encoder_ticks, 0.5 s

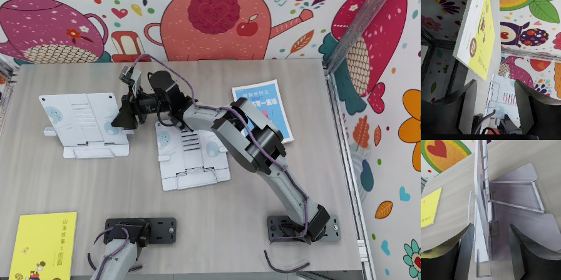R joints 47 140 92 38 -44 23, 320 304 93, -3 99 -12, 87 -3 -50, 44. L joints 175 129 63 -82 66 60, -173 388 59, 41 89 -21, 7 20 98, 50. Camera -23 28 810, 35 0 -94, -2 -100 -1
2586,3644,3095,2486,1545,2313,44,4044,3513,2761,1110,2804,2731,50

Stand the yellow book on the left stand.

2588,3617,3101,2539,1548,2326,50,4044,3513,2761,1110,2804,2731,50
